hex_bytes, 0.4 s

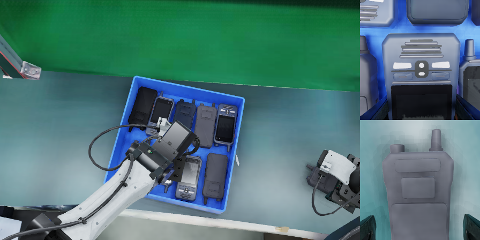R 397 915 133, -18 98 8, 52 2 85, 79. L -36 896 185, 6 97 23, 97 -1 -22, 54. Camera 949, 0 95 32, 100 0 0

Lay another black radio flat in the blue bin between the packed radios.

7F580581C7F97F37FF2F37E469F8388028047FA9DF
